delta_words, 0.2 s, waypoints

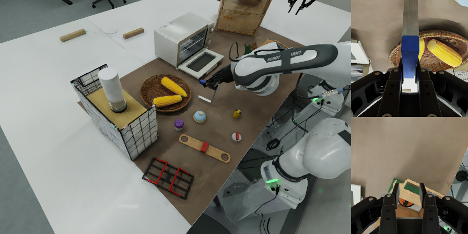R 666 373 992, 0 100 0, 86 0 -51, 34. L 189 578 616, -57 77 30, -48 -1 -88, 17. Camera 716, 5 82 57, 100 -6 0

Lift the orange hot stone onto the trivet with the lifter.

R right 0 close 1 L right 4 down 18 away 3 tipaway 2 close 17
